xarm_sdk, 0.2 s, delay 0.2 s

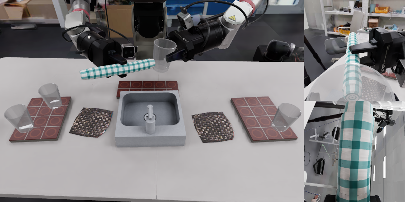R 315 -68 256, 72 70 -4, -5 11 99, 32. L 257 59 275, 44 -89 -10, -90 -44 0, 66. Camera 811 32 600, -72 -1 -69, -2 100 0
right.set_servo_cartesian([315.5, -68.3, 255.6, 92.1, 6.5, 134.4])
right.set_gripper_position(306)
left.set_servo_cartesian([257.0, 58.9, 275.3, 179.8, -84.2, -63.5])
left.set_gripper_position(636)

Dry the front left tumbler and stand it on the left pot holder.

right.set_servo_cartesian([316.5, -69.6, 257.1, 92.0, 5.6, 134.1])
right.set_gripper_position(0)
left.set_servo_cartesian([256.4, 58.7, 275.1, 182.2, -84.2, -66.0])
left.set_gripper_position(237)
